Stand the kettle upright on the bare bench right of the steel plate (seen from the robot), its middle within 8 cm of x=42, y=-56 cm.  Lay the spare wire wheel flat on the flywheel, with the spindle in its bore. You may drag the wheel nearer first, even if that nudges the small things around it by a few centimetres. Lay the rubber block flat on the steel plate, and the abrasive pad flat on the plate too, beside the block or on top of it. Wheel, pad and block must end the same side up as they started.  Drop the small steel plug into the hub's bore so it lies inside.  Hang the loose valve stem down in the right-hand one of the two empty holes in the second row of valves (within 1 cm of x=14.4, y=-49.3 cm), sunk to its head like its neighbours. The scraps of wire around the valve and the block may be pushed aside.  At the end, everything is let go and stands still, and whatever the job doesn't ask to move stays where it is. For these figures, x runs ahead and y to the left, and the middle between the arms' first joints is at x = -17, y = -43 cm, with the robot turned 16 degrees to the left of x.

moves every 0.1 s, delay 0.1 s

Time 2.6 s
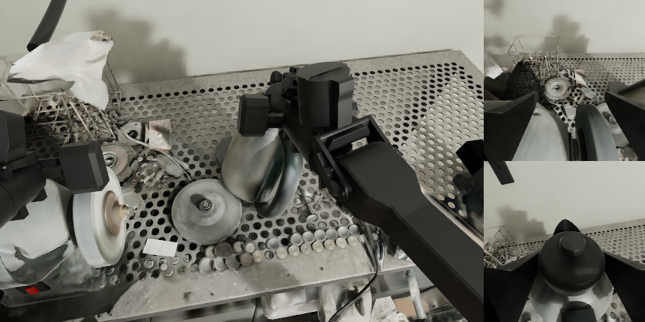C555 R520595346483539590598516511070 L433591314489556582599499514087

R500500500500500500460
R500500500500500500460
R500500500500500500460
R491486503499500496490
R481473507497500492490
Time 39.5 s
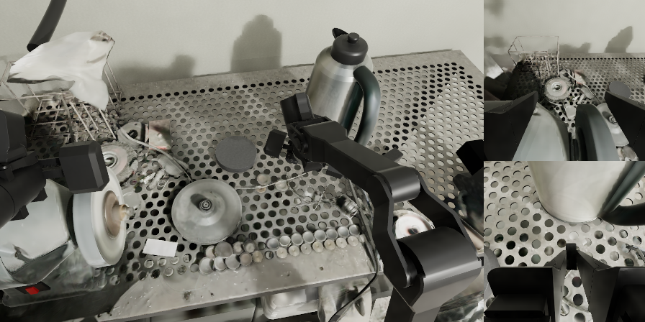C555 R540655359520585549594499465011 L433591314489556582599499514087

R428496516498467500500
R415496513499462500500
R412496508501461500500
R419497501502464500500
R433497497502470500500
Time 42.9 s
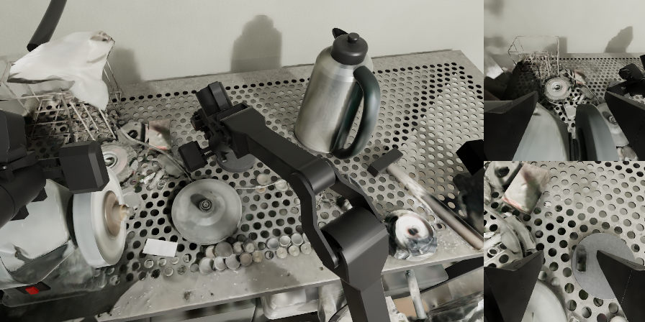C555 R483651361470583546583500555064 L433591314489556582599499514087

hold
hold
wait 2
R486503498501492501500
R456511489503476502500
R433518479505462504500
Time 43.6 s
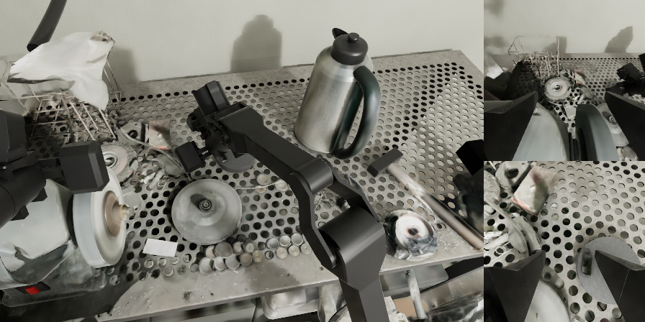C555 R477653360463582543576500565064 L433591314489556582599499514087

R441515479506467504500
R473507489503484502500
R495501499501497500500
hold
hold
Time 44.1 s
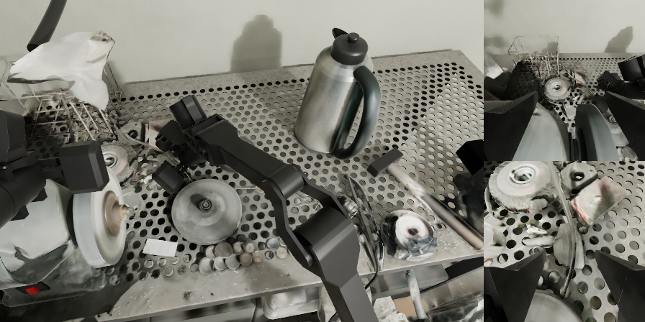C555 R462657355448579534554499584064 L433591314489556582599499514087

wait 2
R498505501500502500500
R497511502500504501500
R497515503500505501500
R498512502499504500500
R497511502
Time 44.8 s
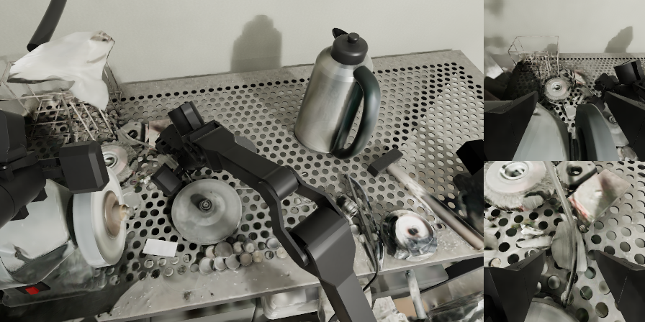C555 R461662356450579536558500581064 L433591314489556582599499514087

R496513503500502500500
R497509503
R503505505
R509501508
R510500509
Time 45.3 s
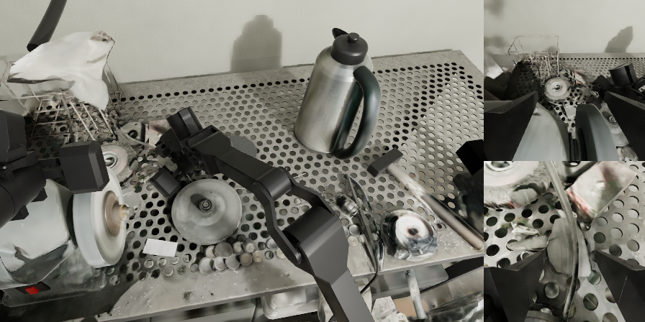C555 R461665358451579537560500580064 L433591314489556582599499514087

R510500509
R510500510
R510500509
R505485505
R500471501
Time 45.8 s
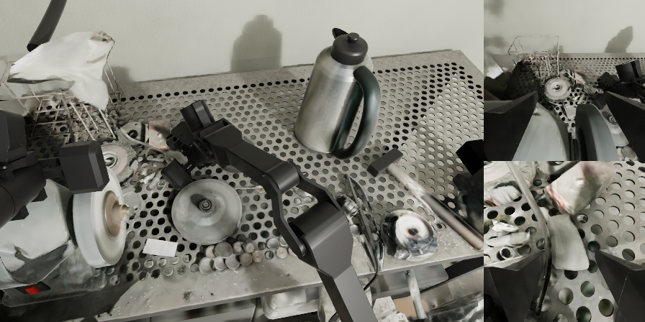C555 R466664362451579537560500580064 L433591314489556582599499514087

R501477506
R503493512
R505504514
R504503514
R503500510
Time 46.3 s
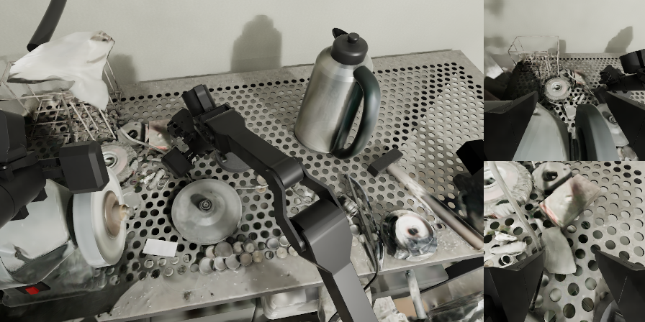C555 R466659367451579537560500580064 L433591314489556582599499514087

R502506504
R501513501
R500512500
R504505504
R510501507
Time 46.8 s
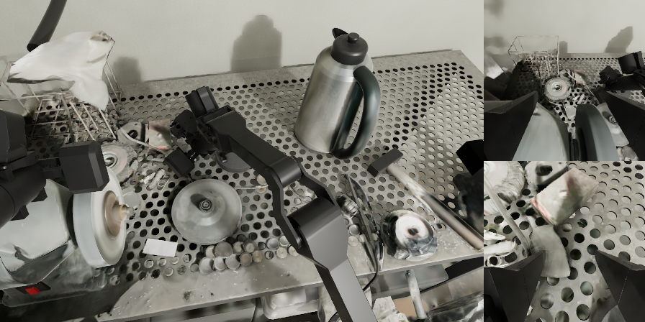C555 R467662368450579537560500580064 L433591314489556582599499514087

R510500507
R510501507
R510500507
R509501506
R511501507
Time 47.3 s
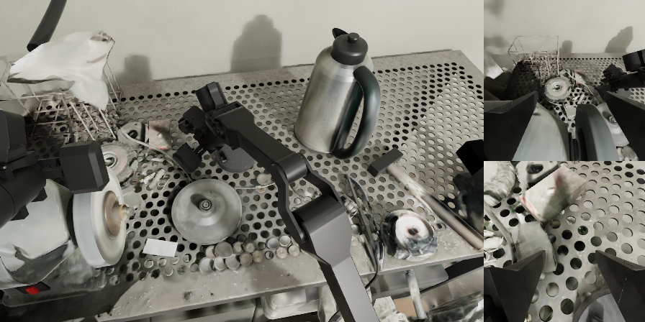C555 R473662372450578537560500580064 L433591314489556582599499514087

R510500507
R509500506
R504490500500498499500
R499481492500495499500
R498485490501495500500
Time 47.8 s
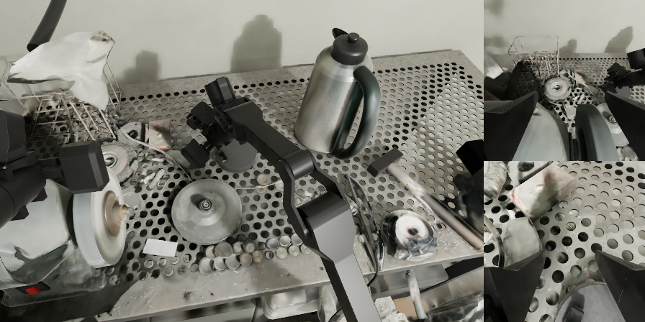C555 R475659373450579535558500582064 L433591314489556582599499514087

R498493492501496501500
R500500494
R499499494500497500500
R499498495
R499498495500497500500
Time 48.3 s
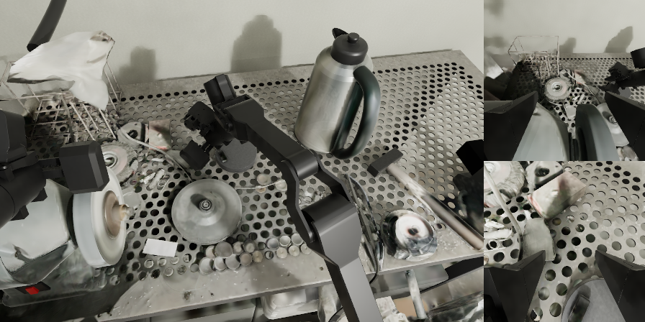C555 R475657369448578533553499585064 L433591314489556582599499514087

R499499495
R499498496500497500500
R499499496
R499498495500498500500
R499499495500498500500
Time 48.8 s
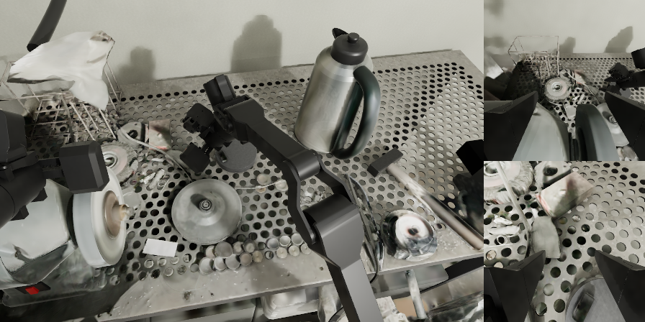C555 R474657367447579531550500586064 L433591314489556582599499514087

R499498496500497500500
R500498496
R500498496501498500500
R500499496
R500499498
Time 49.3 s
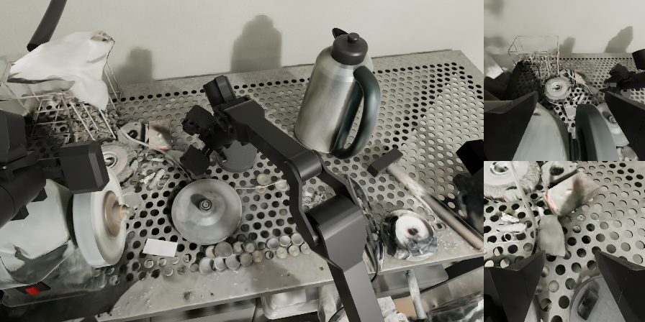C555 R474656365446579530547500588064 L433591314489556582599499514087

hold
hold
hold
R498504496499497499495
R496509493499495499495
R494511491499494498493
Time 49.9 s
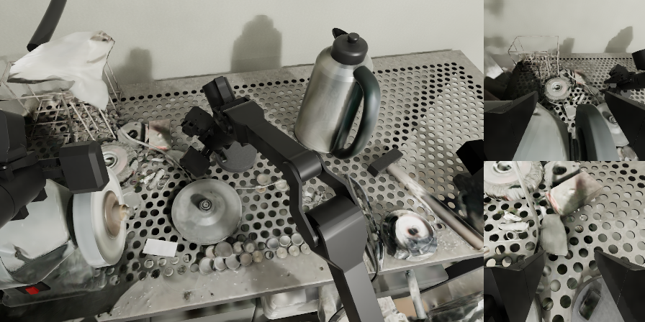C555 R473657363445579527544500590056 L433591314489556582599499514087

R495512491499494498500
R495511491500494498500
R497507494500496499500
R496509498
R494511502
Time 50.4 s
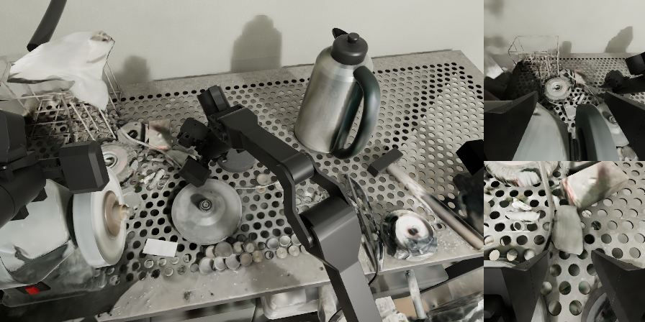C555 R471662360445581522537500593054 L433591314489556582599499514087

R496509502
R497506501
R496505501
R498504501500500500495
R500502501500500500495
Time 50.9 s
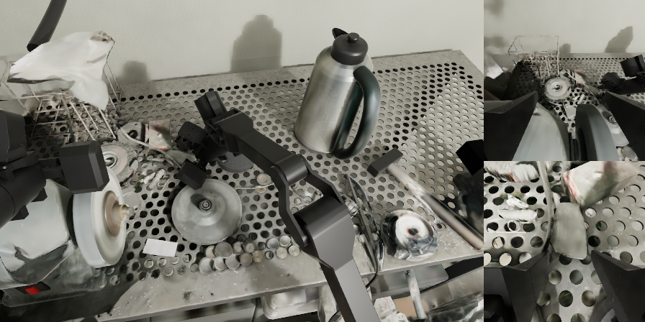C555 R469666360445581522537500593053 L433591314489556582599499514087

R501500501500500500492
R500500500500500500492
R500499501500500500492
R500501500500500500492
R500500500500500500492
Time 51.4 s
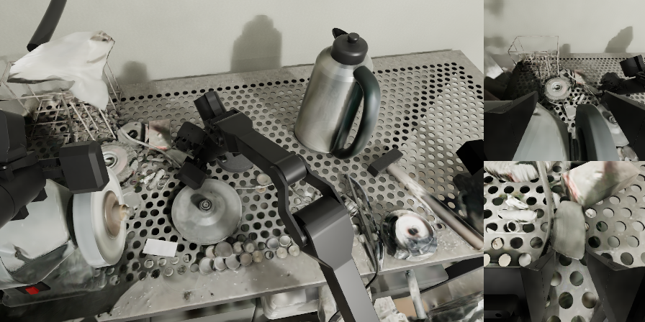C555 R469666361445581522537500593033 L433591314489556582599499514087

R499500499500500500492
R500500500500500500492
R500500500500500500492
R500500500500500500494
R500500500500500500492
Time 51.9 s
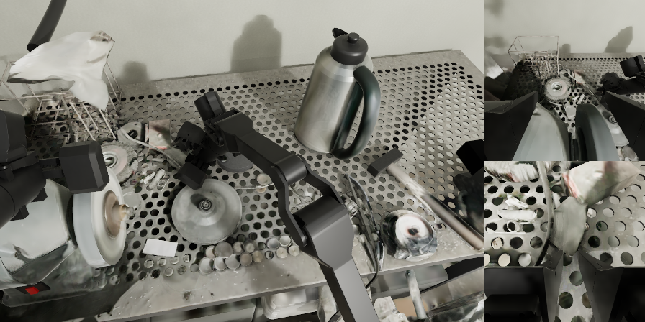C555 R469666361445581522537500593013 L433591314489556582599499514087

R500500500500500500494
R500500500500500500496
R500500500500500500495
hold
hold
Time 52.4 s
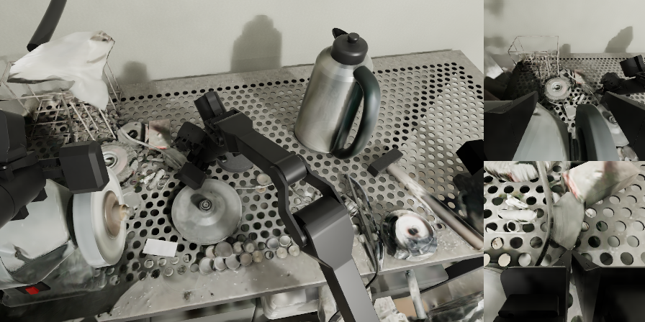C555 R469666361445581522537500593000 L433591314489556582599499514087

hold
R505498502
R511496504
R513494506
R512494505
R507496503
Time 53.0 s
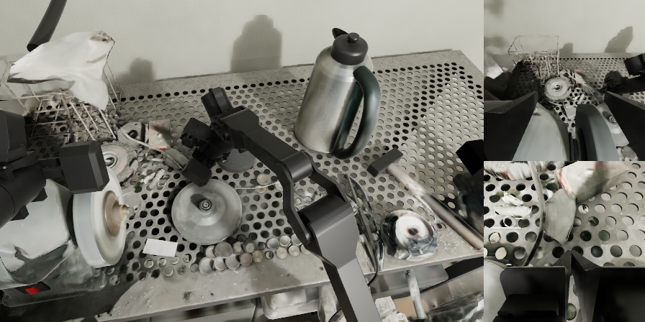C555 R474664362445581522537500593000 L433591314489556582599499514087

R510477501
R514458501
R510467501
R503488501
R500502500
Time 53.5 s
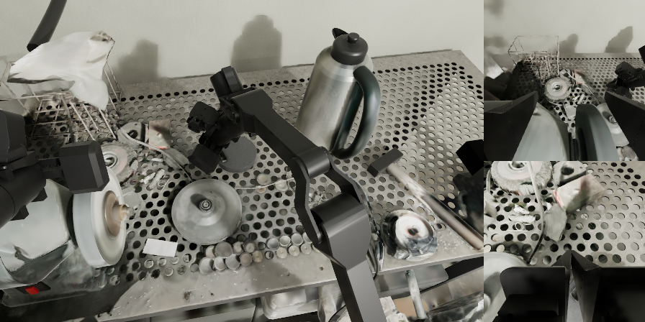C555 R477653363445580522537500593000 L433591314489556582599499514087

hold
hold
hold
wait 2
R494502500
R488502501500501501500
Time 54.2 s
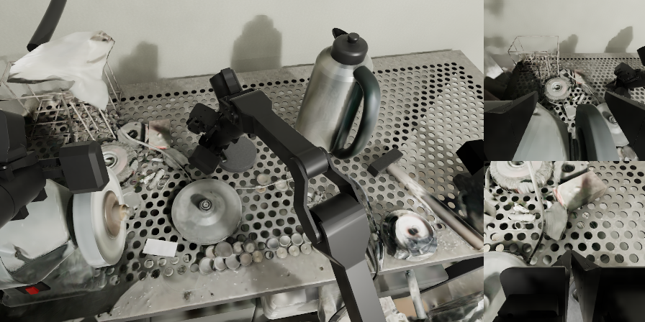C555 R477653363445580522537500593000 L433591314489556582599499514087

R484503501500502501500
R485504501
R486503502500502500500
R486503502500502501500
R486504502500502501500
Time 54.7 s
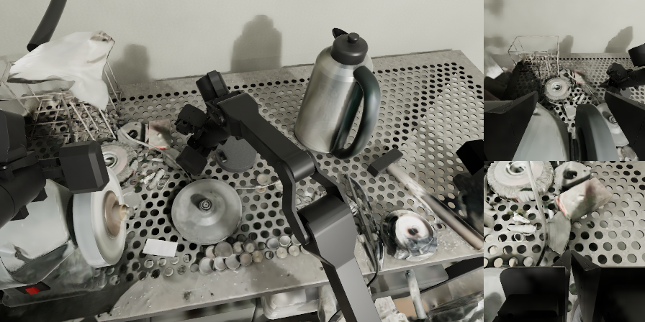C555 R469655364445580524540500592000 L433591314489556582599499514087

R488503501
R489504501500502501500
R489505501
R488505502500502500500
R490504501
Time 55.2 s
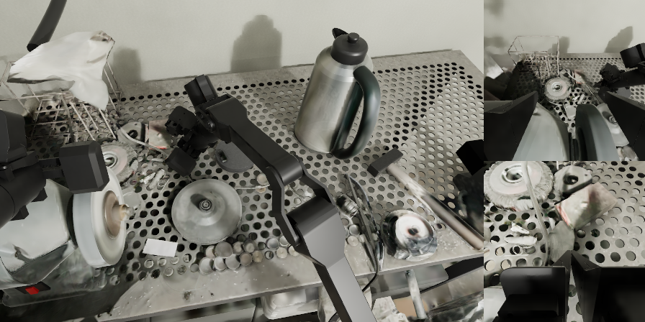C555 R464657365444579526542500591000 L433591314489556582599499514087

R491504501500501500500
R491503501
R492503502500501500500
R493503502
R494503501500501501500
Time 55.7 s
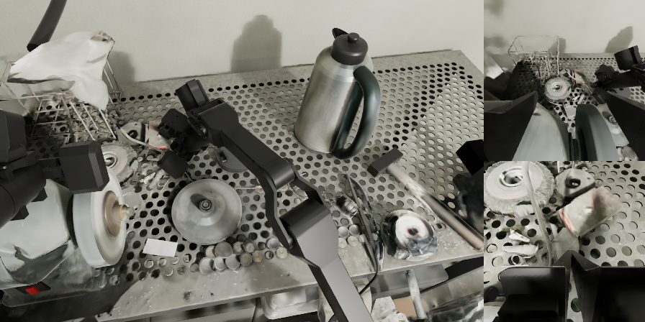C555 R460659365444578528544499590000 L433591314489556582599499514087

R497502500
hold
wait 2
R498502500
R498503501500501501500
R498504501
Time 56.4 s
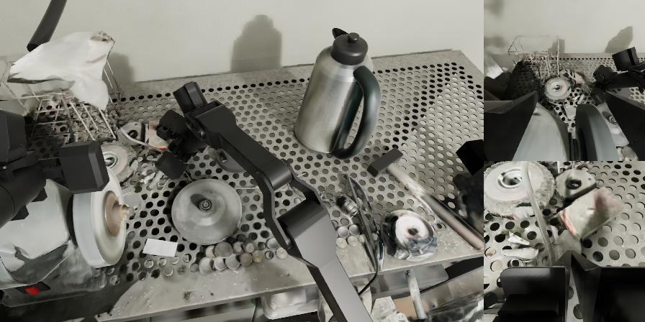C555 R459660365444577529545499590000 L433591314489556582599499514087

R497505500500500501500
R498504500
R498503500
R499504500500500501500
R498503501
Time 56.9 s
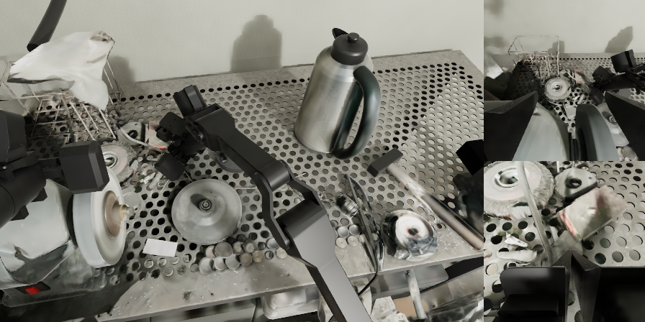C555 R458661365443576529545499589000 L433591314489556582599499514087

R498505500
R498504500500500501500
R497505500
R498504500
R499503500
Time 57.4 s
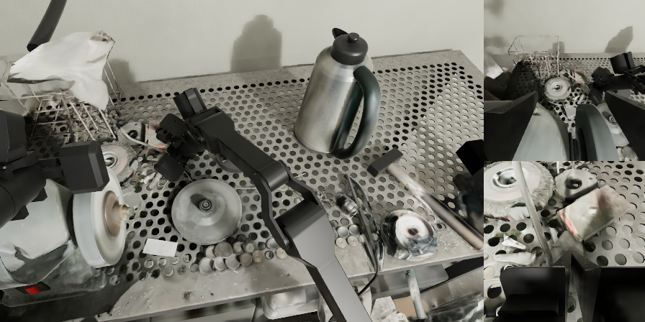C555 R457663366441575530545500589000 L433591314489556582599499514087

R500503499
R500502499
R500502499
hold
R500502499
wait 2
R505503500
R511505502
R510504503
R512504503
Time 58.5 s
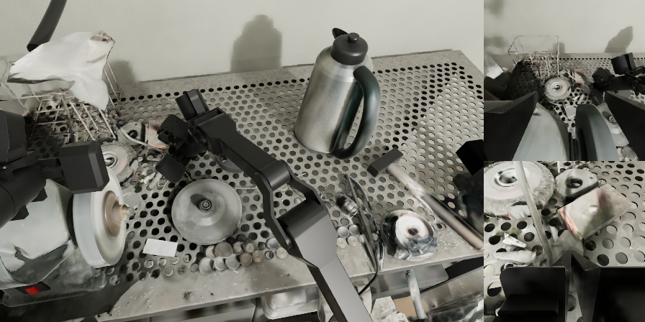C555 R458663365440574529544501590000 L433591314489556582599499514087

R515504504500501500496
R517503504
R517503504
R518504504
R517504505
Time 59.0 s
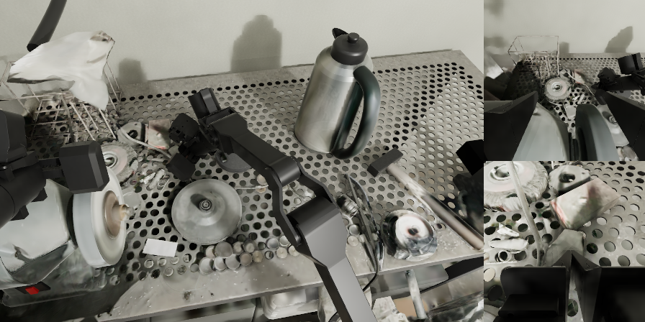C555 R464663367439574530544501590000 L433591314489556582599499514087

R517503504500500499506
R517501504
R517502505
R511502504
R507490499499503498516
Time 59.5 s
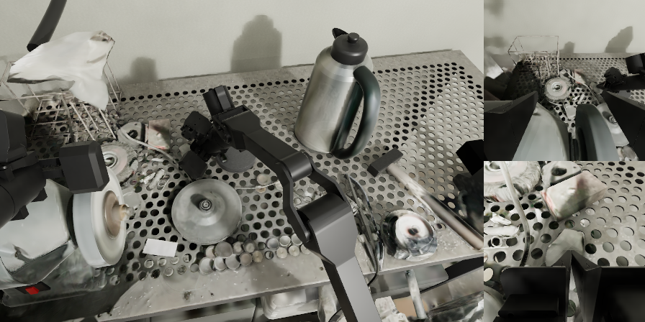C555 R471663368439574530544500590000 L433591314489556582599499514087

R506478496499505498516
R505482496500505498540
R503490497500504500540
R503497497499504499536
R503496498500504499514
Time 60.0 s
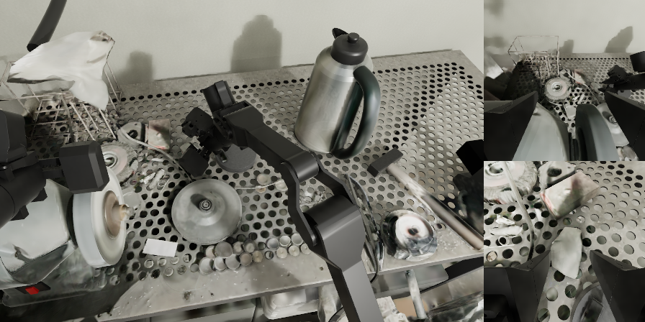C555 R473659366445577532551501586066 L433591314489556582599499514087

R503494498501503499500
R503495498500503500500
R502495498500503500500
R503496498500504499500
R503496497500503499500
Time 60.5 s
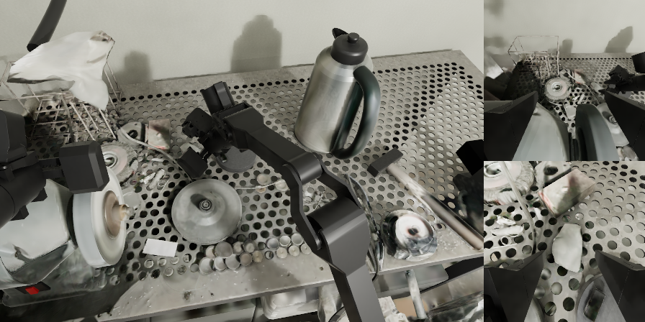C555 R474657364448578535555500583064 L433591314489556582599499514087

R503496498500503500500
R502495499500503500500
R501496500
R500497501
R500498501
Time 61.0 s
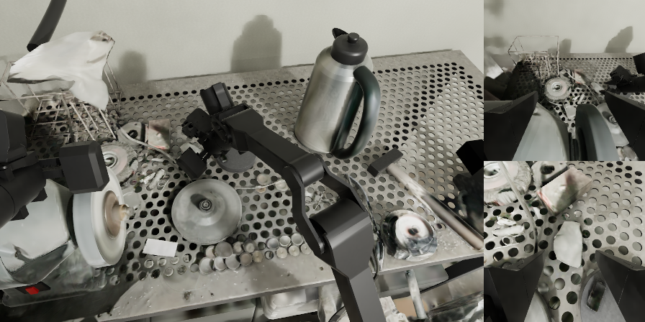C555 R475657363450579536559500581064 L433591314489556582599499514087

R501497502
R500498501
hold
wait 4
R497504501500505500500
R492508502500510500500
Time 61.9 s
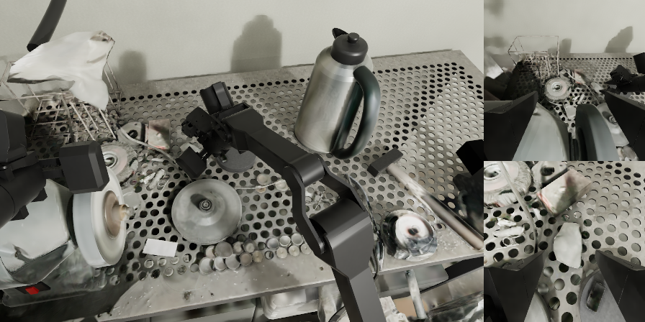C555 R475656364450578537560500580064 L433591314489556582599499514087

R491508502500510500500
R494510502500505500500
R497512503
R496515503500501500500
R497509502
